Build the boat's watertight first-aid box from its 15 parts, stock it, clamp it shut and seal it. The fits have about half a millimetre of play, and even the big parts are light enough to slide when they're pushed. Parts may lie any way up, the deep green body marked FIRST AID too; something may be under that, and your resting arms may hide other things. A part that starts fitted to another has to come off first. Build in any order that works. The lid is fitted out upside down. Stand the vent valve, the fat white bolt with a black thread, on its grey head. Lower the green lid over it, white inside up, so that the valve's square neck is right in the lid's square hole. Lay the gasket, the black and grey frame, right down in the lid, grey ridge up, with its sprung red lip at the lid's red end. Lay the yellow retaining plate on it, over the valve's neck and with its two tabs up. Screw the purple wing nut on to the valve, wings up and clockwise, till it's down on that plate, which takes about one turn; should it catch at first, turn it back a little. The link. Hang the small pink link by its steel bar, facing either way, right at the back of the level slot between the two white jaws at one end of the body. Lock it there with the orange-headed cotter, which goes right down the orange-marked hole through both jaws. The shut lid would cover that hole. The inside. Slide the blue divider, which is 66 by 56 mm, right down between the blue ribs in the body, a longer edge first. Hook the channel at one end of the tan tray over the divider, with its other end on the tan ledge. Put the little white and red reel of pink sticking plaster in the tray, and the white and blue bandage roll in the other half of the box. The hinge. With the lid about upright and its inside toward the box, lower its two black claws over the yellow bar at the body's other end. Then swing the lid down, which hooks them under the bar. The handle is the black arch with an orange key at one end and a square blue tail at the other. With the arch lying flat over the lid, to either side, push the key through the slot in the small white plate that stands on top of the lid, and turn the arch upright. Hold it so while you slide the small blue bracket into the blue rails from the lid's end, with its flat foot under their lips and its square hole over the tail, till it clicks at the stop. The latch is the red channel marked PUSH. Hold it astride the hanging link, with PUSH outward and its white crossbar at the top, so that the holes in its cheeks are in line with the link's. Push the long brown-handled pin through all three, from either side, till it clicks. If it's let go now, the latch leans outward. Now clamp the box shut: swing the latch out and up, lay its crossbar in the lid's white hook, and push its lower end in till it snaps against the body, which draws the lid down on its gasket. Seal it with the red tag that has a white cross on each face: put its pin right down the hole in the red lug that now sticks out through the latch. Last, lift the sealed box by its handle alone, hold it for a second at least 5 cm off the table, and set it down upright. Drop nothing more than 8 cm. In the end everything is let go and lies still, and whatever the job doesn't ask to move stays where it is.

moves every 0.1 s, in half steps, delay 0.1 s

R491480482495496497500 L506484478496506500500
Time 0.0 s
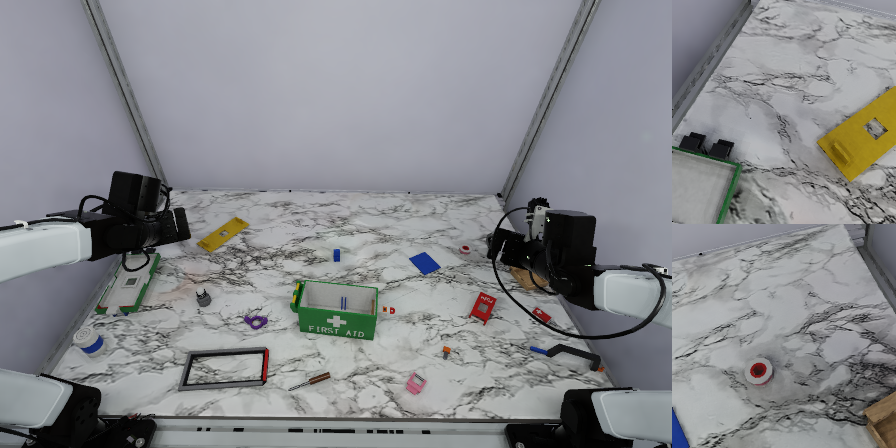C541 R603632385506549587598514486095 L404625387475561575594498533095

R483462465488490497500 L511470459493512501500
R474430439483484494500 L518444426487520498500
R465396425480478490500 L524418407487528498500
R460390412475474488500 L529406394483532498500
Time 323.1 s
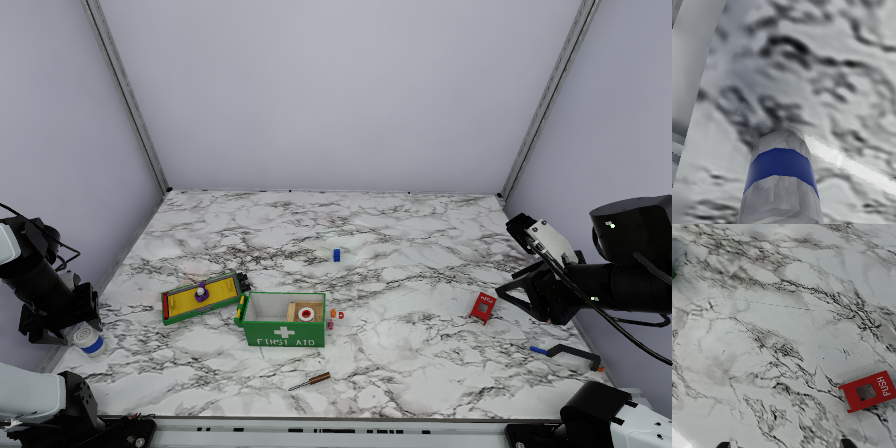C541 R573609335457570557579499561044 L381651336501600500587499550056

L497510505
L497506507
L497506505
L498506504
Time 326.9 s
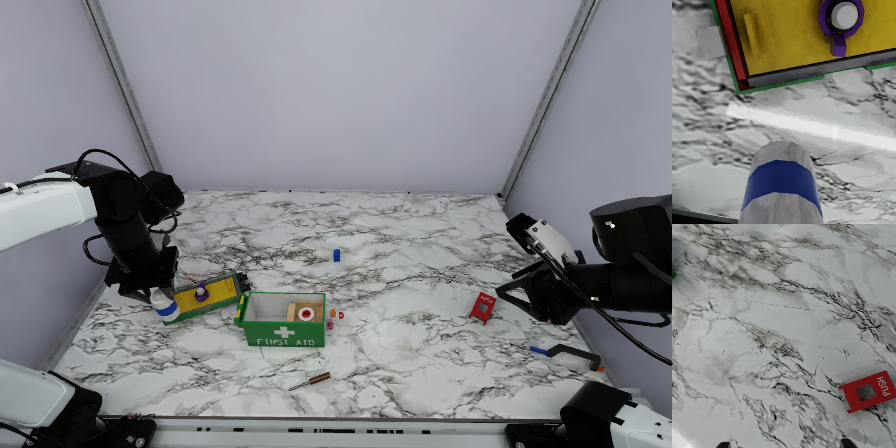C541 R573609335457570557579499561044 L422631344500600501598499522036

L583470507498512499490
L571476505498510499490
L566478505498510499490
L567478503498510499490
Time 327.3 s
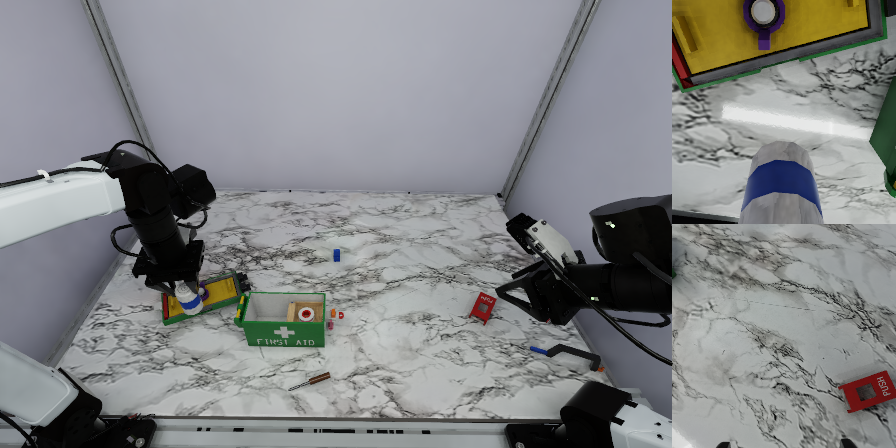C541 R573609335457570557579499561044 L433628346501600501599499515036

L583474507498514499490
L568480502498512499490
L566482501498512499490
L568484502498512499490
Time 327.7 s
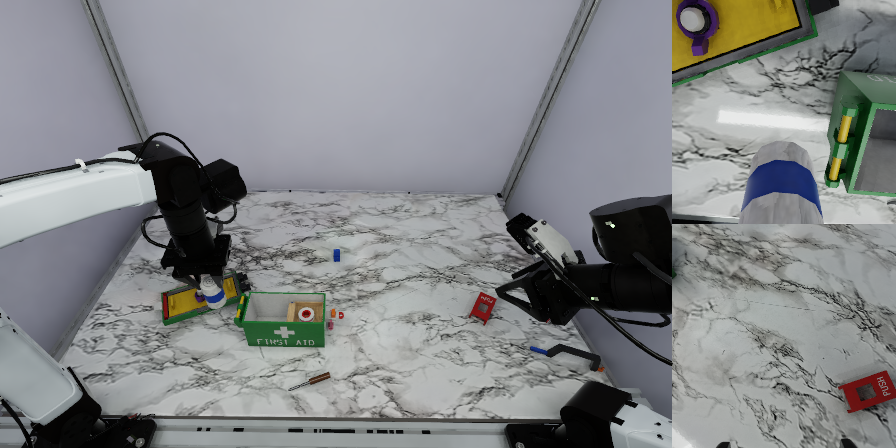C541 R573609335457570557579499561044 L446626348501600501600499507036

L583482507498516499490
L570486502498514499490
L560492500498512499490
L550494497497510501490
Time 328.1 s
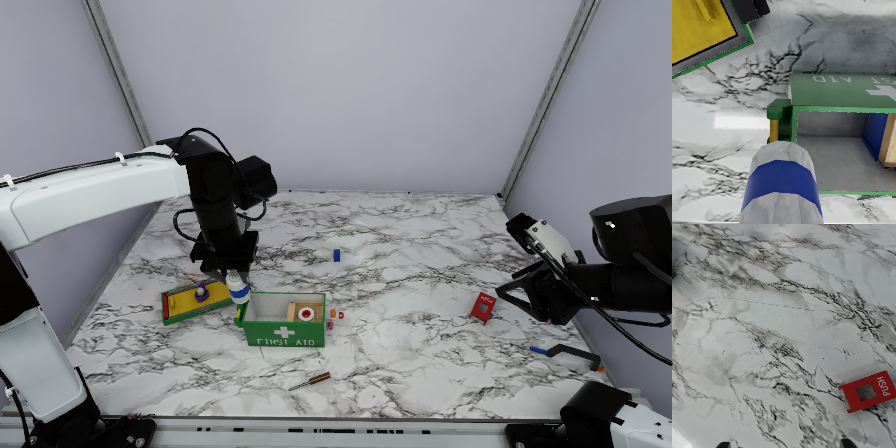C541 R573609335457570557579499561044 L457625351501600501600499500036

L551492500498510499490
L549494499498510499490
L539494497498508499490
L529492496498506499490
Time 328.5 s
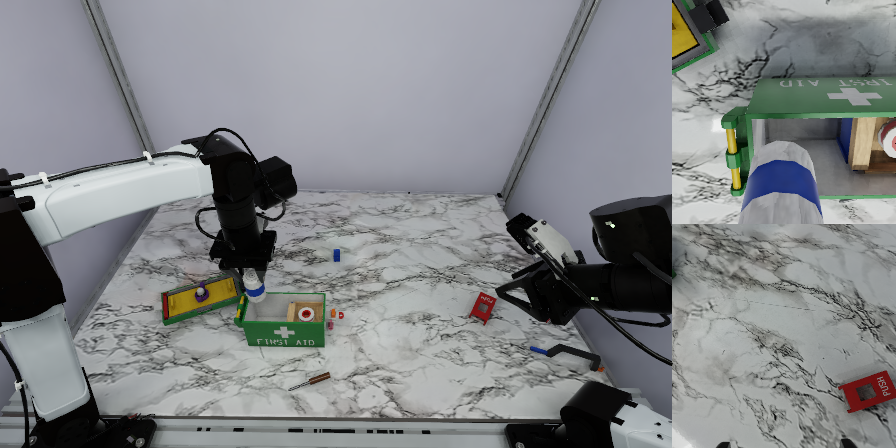C541 R573609335457570557579499561044 L464625352501600501600499496036

L520498494
L515504492
L514508494498504499490
L514512494
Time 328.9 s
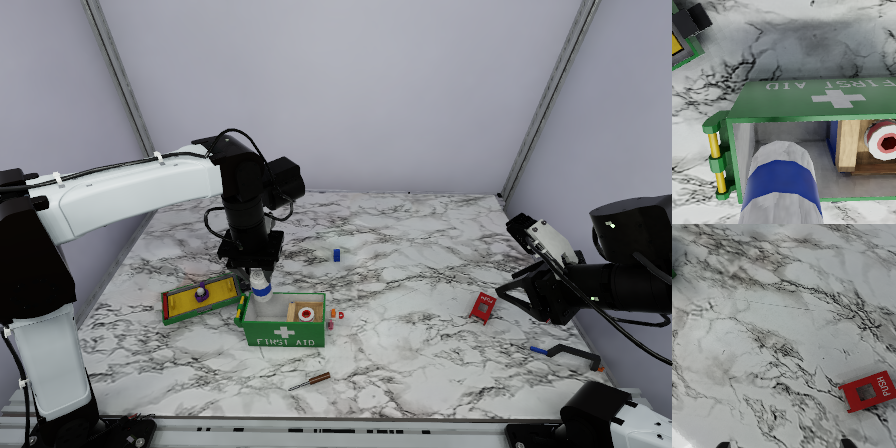C541 R573609335457570557579499561044 L466626352501600501600499495036

L515516496
L513516495
L512514494
L508512493
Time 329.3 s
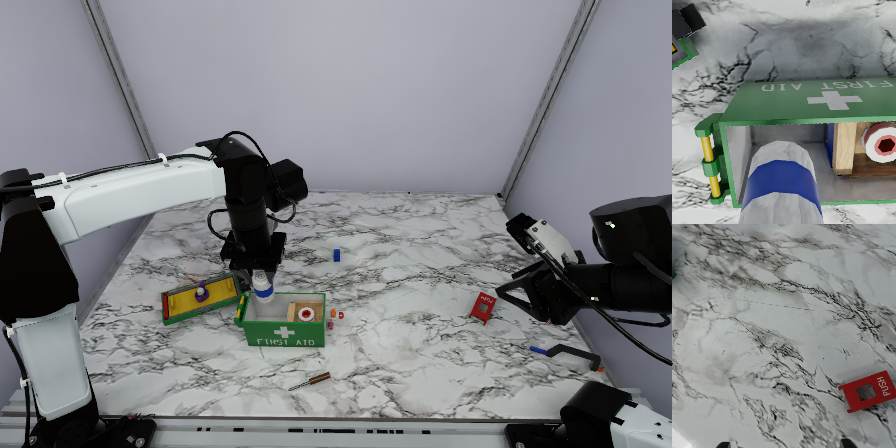C541 R573609335457570557579499561044 L468627353501600501600499494036

L506508492
L506508492
L506508492
L505506494
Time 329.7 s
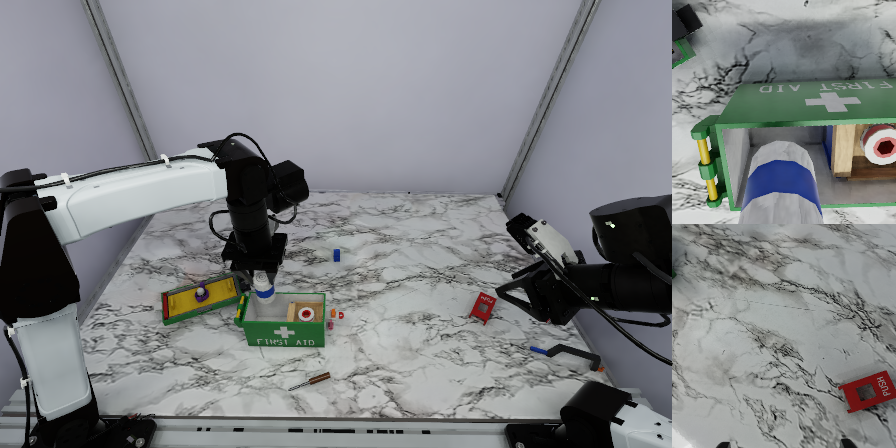C541 R573609335457570557579499561044 L468627352501600501600499494036

L503506495
hold
hold
hold
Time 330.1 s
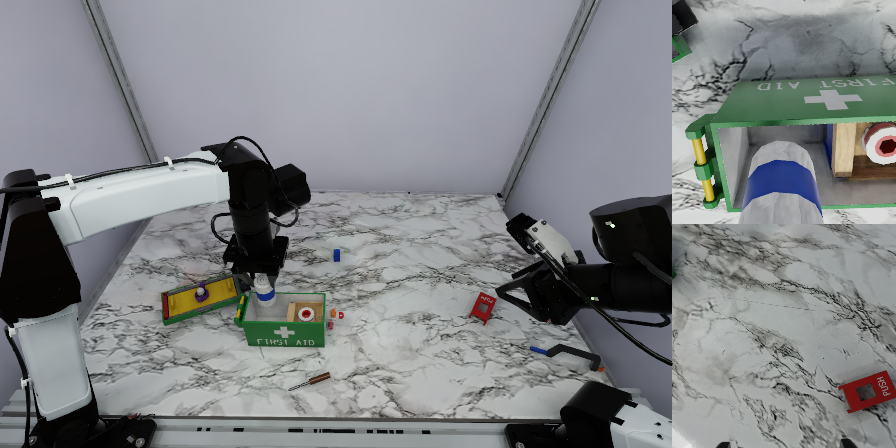C541 R573609335457570557579499561044 L468628352500600500600500493036

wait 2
L498498495
L496498489498496499490
L494498484498492499490
L494494484499492497490
L496490489502494496490
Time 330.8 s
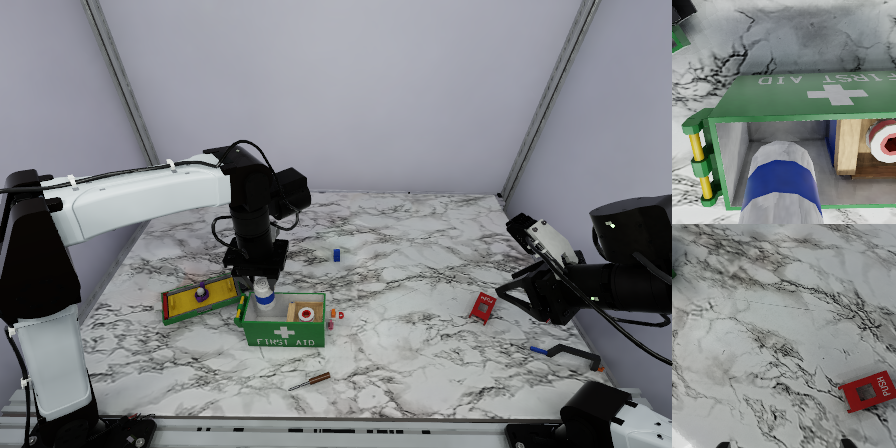C541 R573609335457570557579499561044 L468630350499600498600501495036

L498484495503496495490
L498478499504498495490
L498478499504498495490
L498478499504498495490
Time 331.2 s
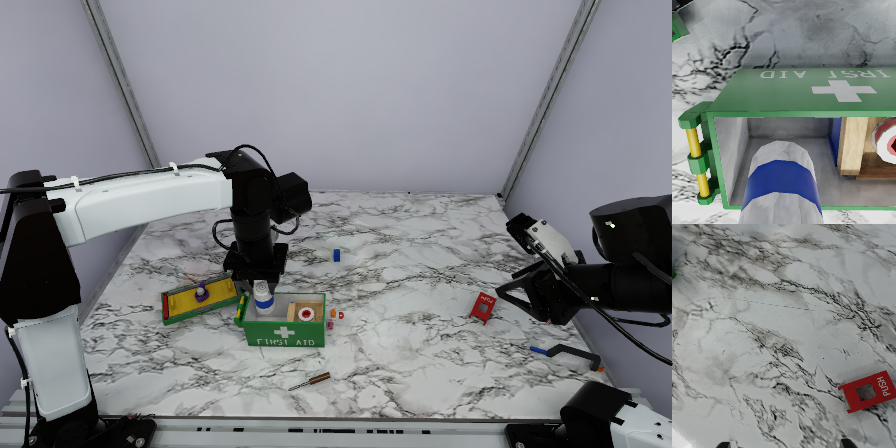C541 R573609335457570557579499561044 L468631349499600497600501497036

L500478500504500495490
L500482500
L499490502
L501496503
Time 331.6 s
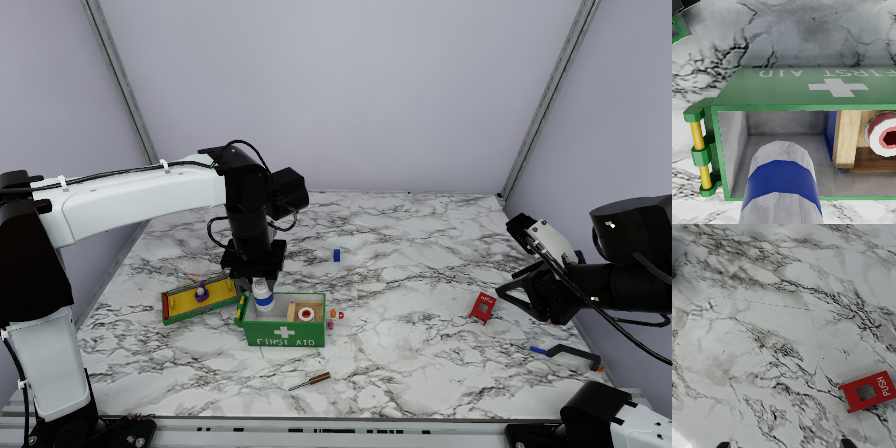C541 R573609335457570557579499561044 L468628349501600499600499497036

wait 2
L504514506501500498490
L504530511
L505546509
L502560505500500500490
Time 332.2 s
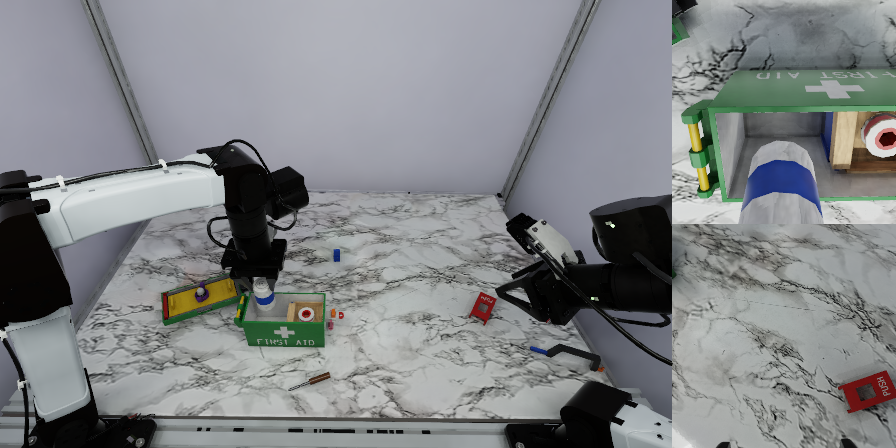C541 R573609335457570557579499561044 L468630350502600500600498497036

L501564503
L503564504
L505562504
L505562504
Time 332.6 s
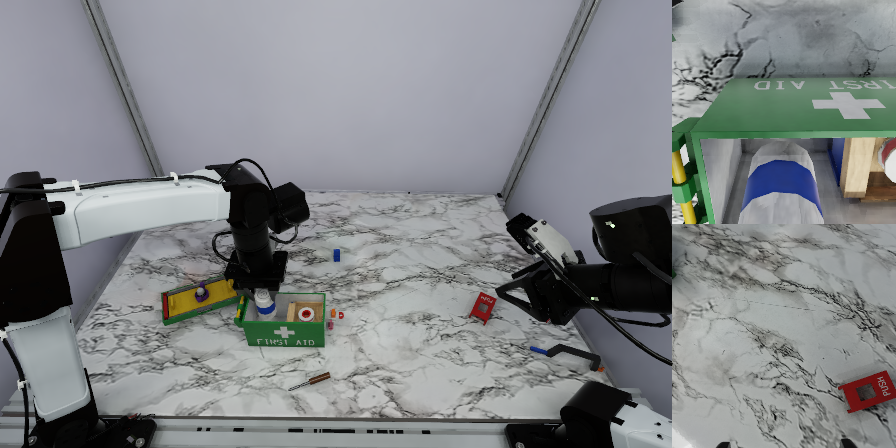C541 R573609335457570557579499561044 L468637349501600499600499497036

L504548506
L503548504
L501546503
L498552499
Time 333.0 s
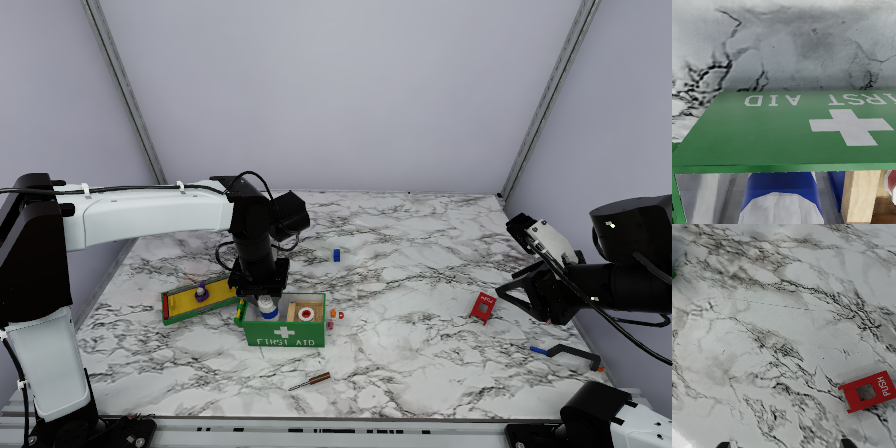C541 R573609335457570557579499561044 L468642350503600501600497497036

L496544498
L496542498
L495542497
L492546494495500506490
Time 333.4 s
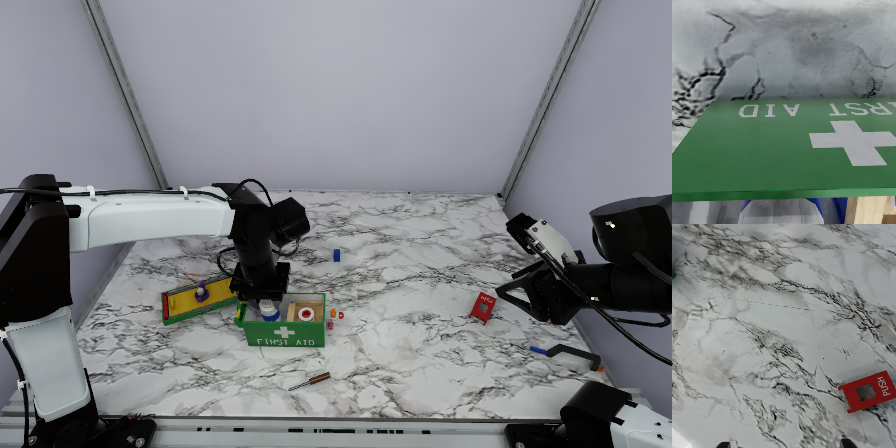C541 R573609335457570557579499561044 L469645350504600502600496497036

L490546493495500506490
L490546493495500506490
L490546493494500508490
L492540494494500508490
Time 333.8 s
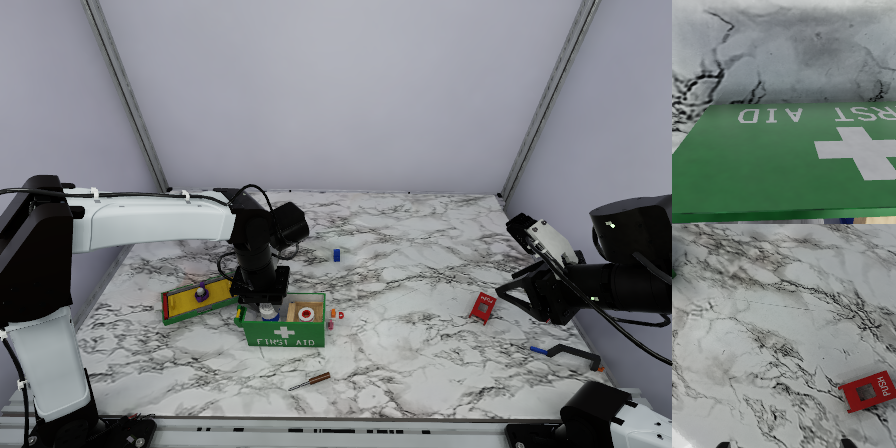C541 R573609335457570557579499561044 L468647350504600502600496497036

L494536495495500506490
L492534494495500506490
L492532494495500506490
L490532493494500508490
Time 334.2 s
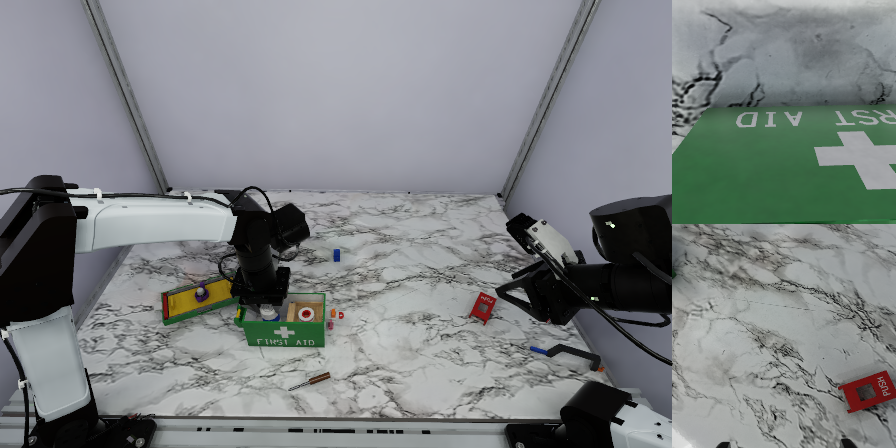C541 R573609335457570557579499561044 L469648350504600502600496497036

L490528493495500506490
L494520495
L497508496
hold
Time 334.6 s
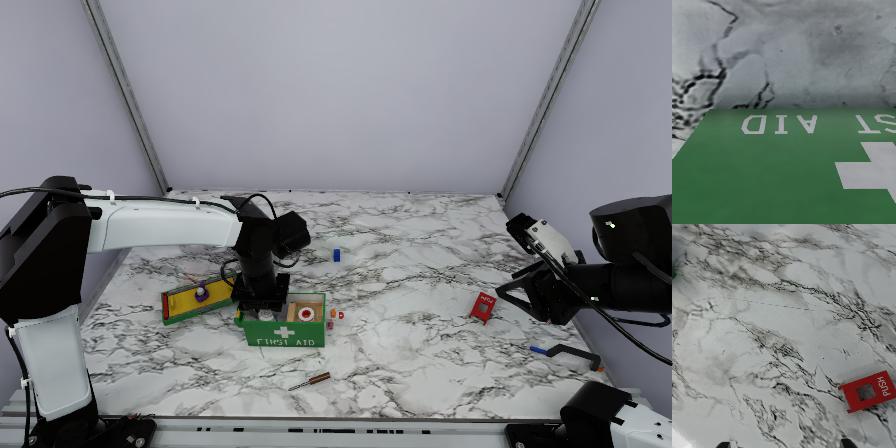C541 R573609335457570557579499561044 L467651349501600499600499497036

hold
L500502500500500500514
L500502500500500500511
L500502500500500500510
hold
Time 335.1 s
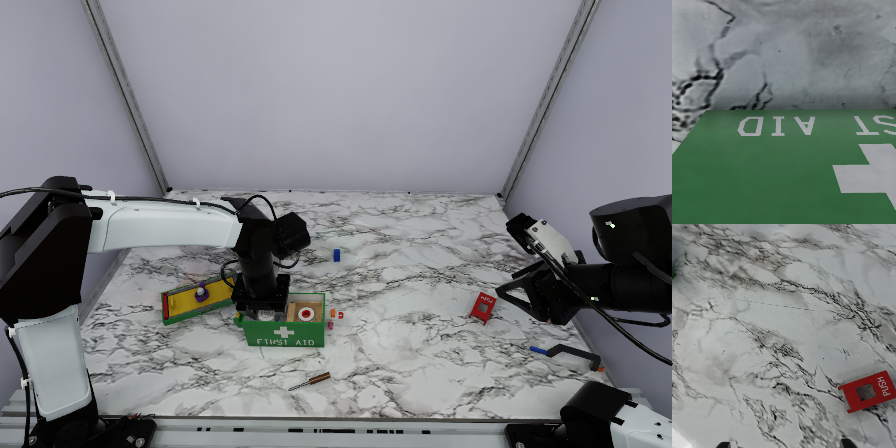C541 R573609335457570557579499561044 L468652349501600499600499497047

L498496499
L498496499
L498496499
L500496500
L501496503
L501496503
L501496503
L501496503
L501496503
L501496503
L501496503
L502496501
L502496501
hold
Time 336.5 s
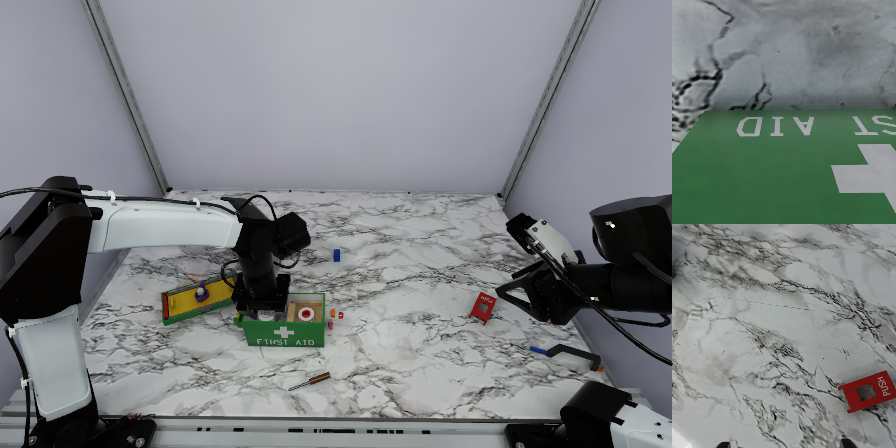C541 R573609335457570557579499561044 L468652349501600499600499497046

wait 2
L495478497499500502500
L490456493496498503500
L486434498497492501500
L479424501497486496500
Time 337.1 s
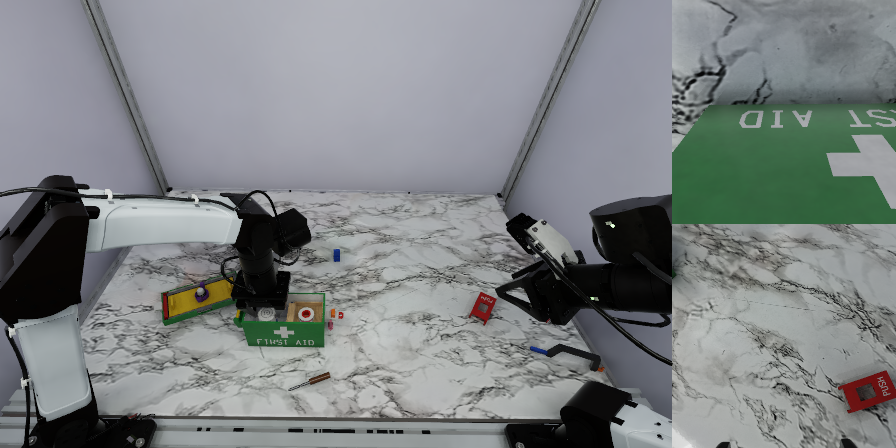C541 R573609335457570557579499561044 L468649350501600499600499497046

L464434501495472491540
L451446505494458486540
L442460505493448483534
L434476499489444486510
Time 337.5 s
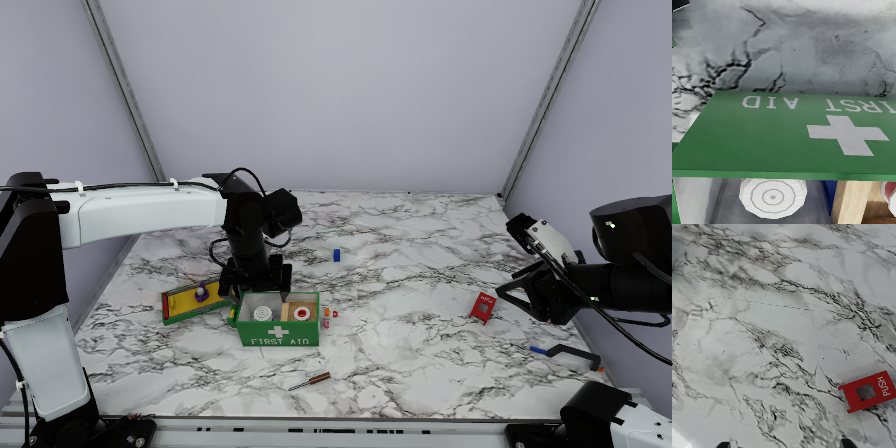C541 R573609335457570557579499561044 L465640352505600499599495509087

L435492491485446486506
L442496492485446484500
L445498494486446482500
L448498497489444481500
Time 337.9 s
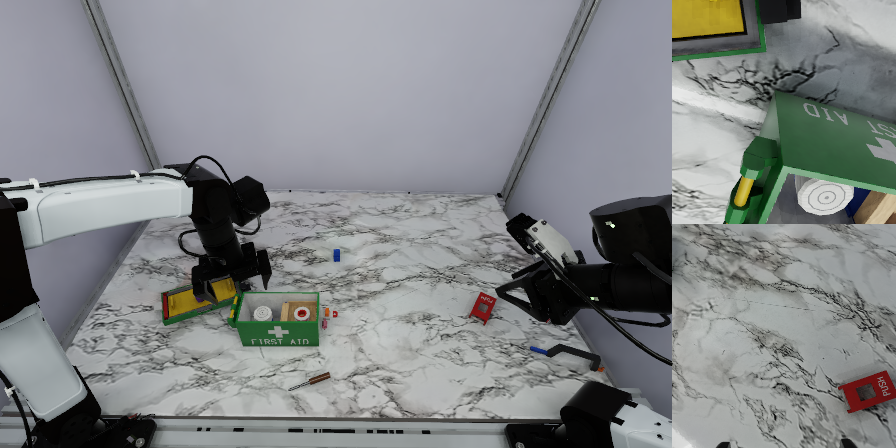C541 R573609335457570557579499561044 L454638352511599496593491535094

L452498499490444480500
L454500503490444480500
L456504503490446480500
L455506505492446479500
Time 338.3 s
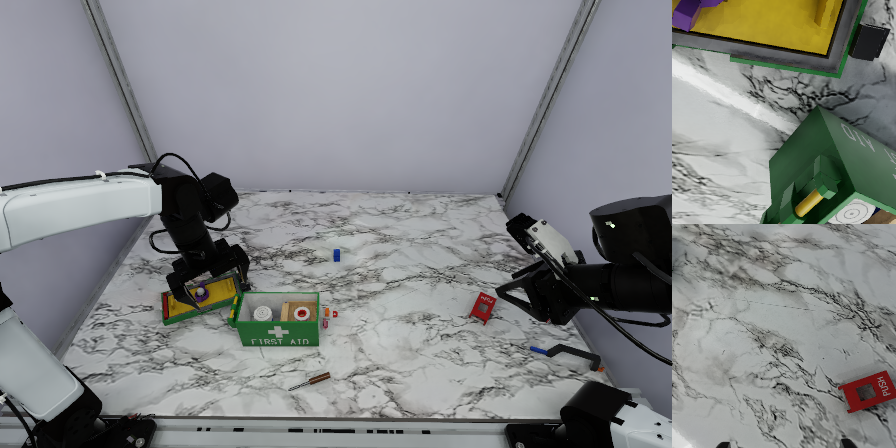C541 R573609335457570557579499561044 L445638352518598494579489560094

L456508503492446479500
L457506506492446479500
L459504507493446477500
L458506509492446479500
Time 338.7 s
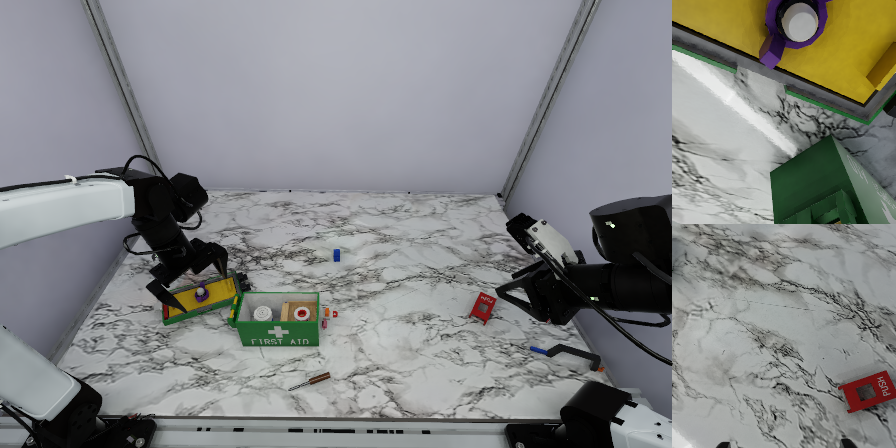C541 R573609335457570557579499561044 L437639352526596496559487580094

L457510506492448479500
L459508507492448479500
L459510507493448477500
L459510507495446478500
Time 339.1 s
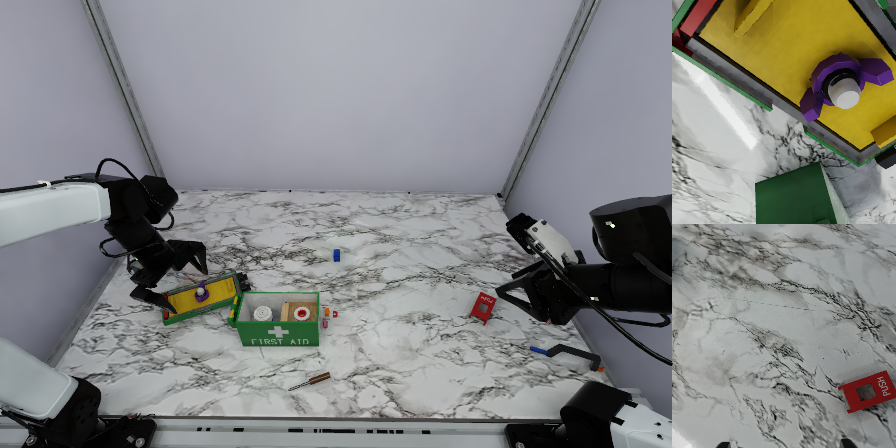C541 R573609335457570557579499561044 L428640354534594501531488594094

L459512507495446478500
L459514507494448480500
L458516509495448478500
L458520509493448477500
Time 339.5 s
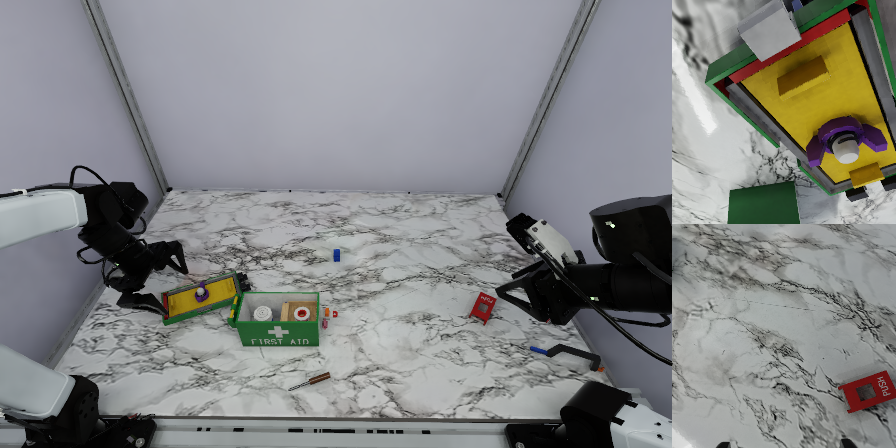C541 R573609335457570557579499561044 L421642354538592507507490599094

L458522509495448478500
L462522510495448478500
L477518507497462483500
L481518507499468484500
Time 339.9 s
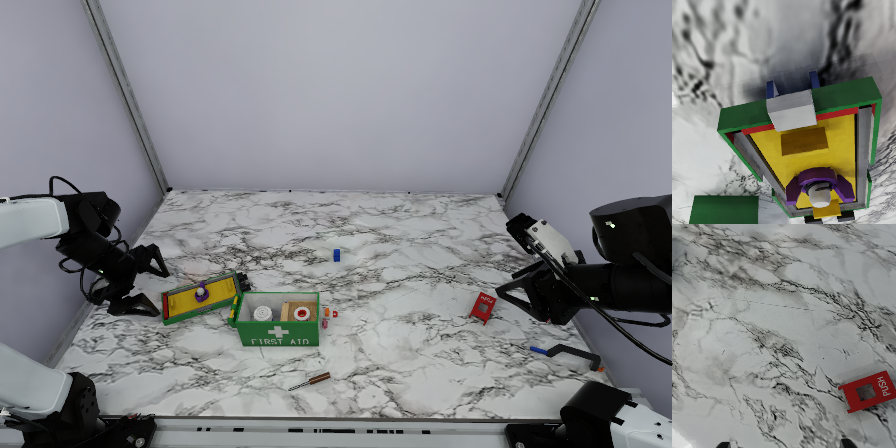C541 R573609335457570557579499561044 L412645356542590514478495597094

L486518506501472485500
L484522506498472486500
L489520504499478488500
L501520503499486488500
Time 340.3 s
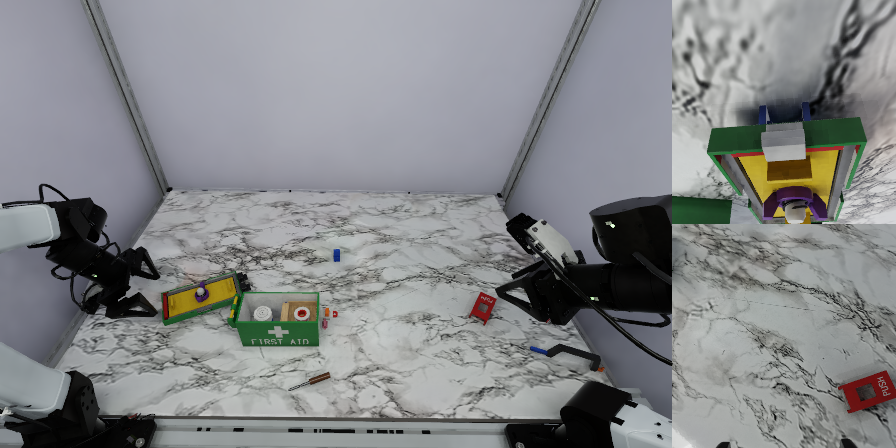C541 R573609335457570557579499561044 L410647356543588518467496594094

L508524502499490488500
L511528501498492490500
L511528501498492490500
L513528502500494491500
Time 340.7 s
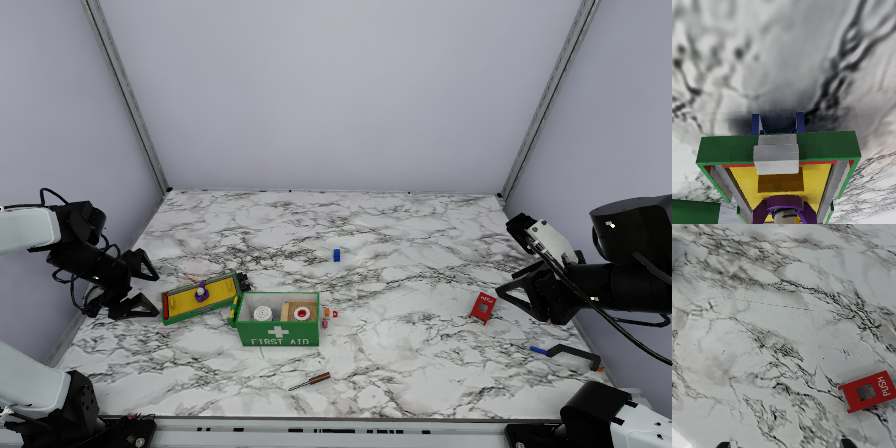C541 R573609335457570557579499561044 L409649357543588520463497593094

L513524500500494491500
L513520500500496491500
L512514499500498491500
L511512496499498493500
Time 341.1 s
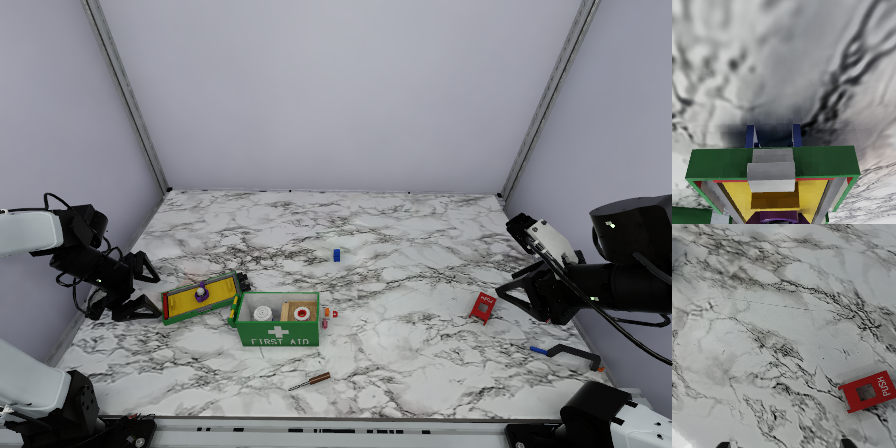C541 R573609335457570557579499561044 L409651358543588521461497592094

L512512494499498493500
L512510494499498493500
L512508494499500493500
L508504497
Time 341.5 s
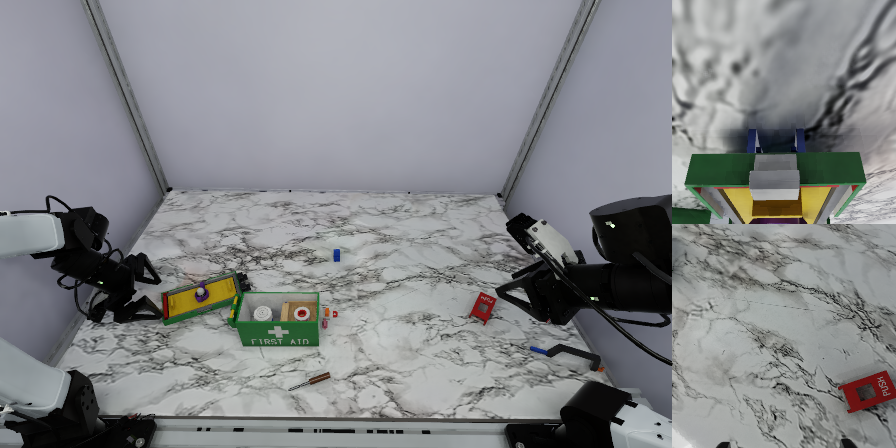C541 R573609335457570557579499561044 L410652358544587521460498592094

L504502500
hold
hold
hold
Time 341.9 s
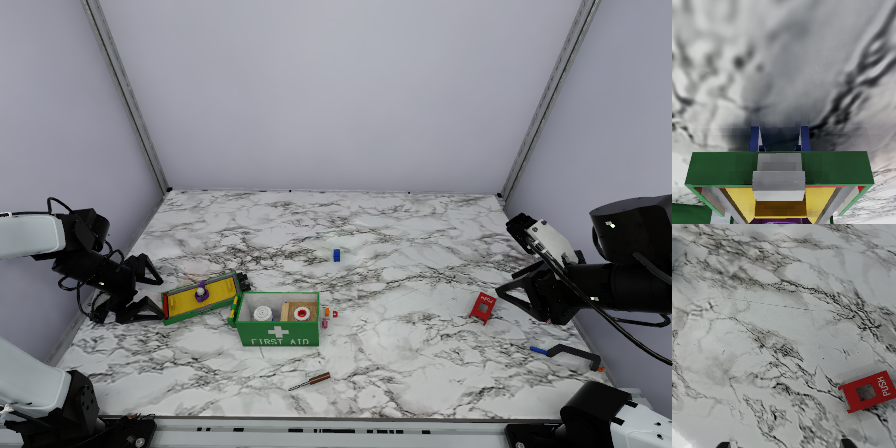C541 R573609335457570557579499561044 L411652358546586521460499592094

hold
L502506501
L506512505502500501500
L510516507
L511518510
L507516512
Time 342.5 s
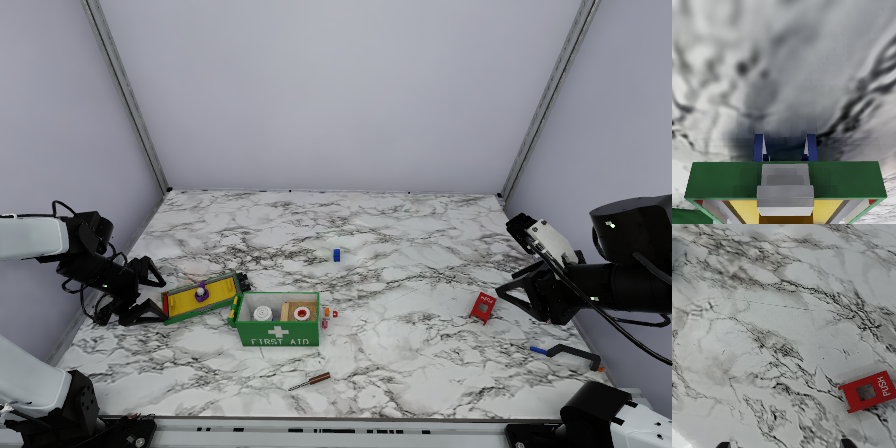C541 R573609335457570557579499561044 L412654358547586521461499592094

L507516512
L507516512
L507516512
L504512511
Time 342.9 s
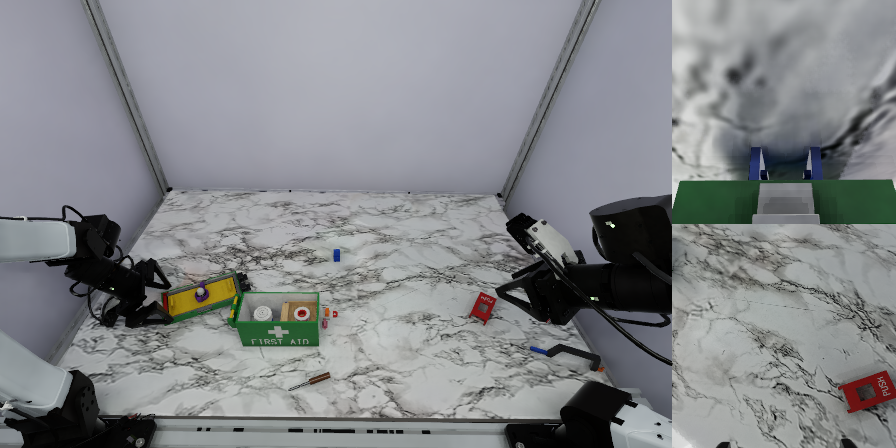C541 R573609335457570557579499561044 L414657358547586521461499592094

L503512508
L504512506
L505512504
L502508505
